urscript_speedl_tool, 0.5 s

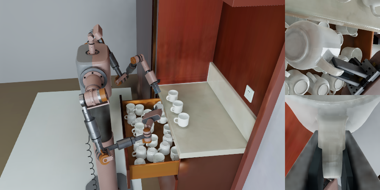R 97 1155 1514, 24 9 97, -85 51 16, 9. L 116 1065 1605, 43 74 -52, 17 -63 -76, 78. Camera 1440, 0 56 83, 100 0 0

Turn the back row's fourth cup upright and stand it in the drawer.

speedl(in_tool([0.013, 0.051, 0.018, -0.39, 0.25, -0.59]), a=5) # right
rq_move(255) # right
speedl(in_tool([0.000, 0.000, 0.000, 0.00, 0.00, 0.00]), a=5) # left
rq_move(0) # left
